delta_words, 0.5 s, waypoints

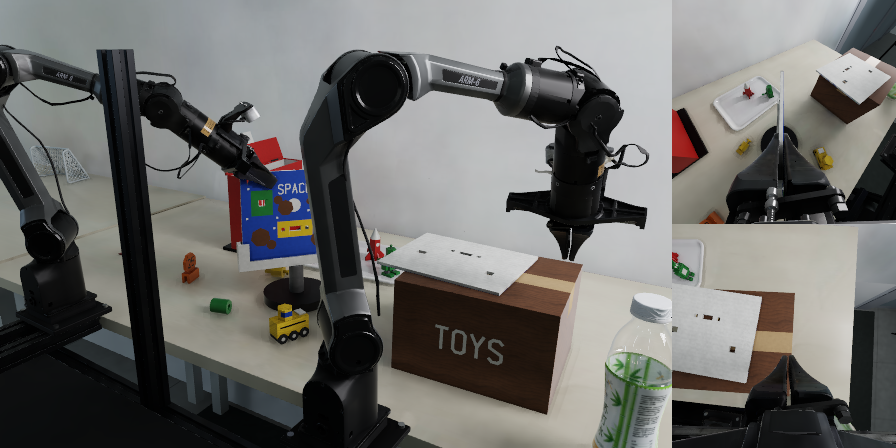R 319 273 723, 19 91 37, 89 0 -45, 4. L -123 246 1005, 74 63 23, 30 0 -95, 5. Camera 491, 0 31 95, 100 0 0

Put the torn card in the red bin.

R right 0 close 1 L left 5 up 86 away 65 tipaway 1 ccw 10 close 5
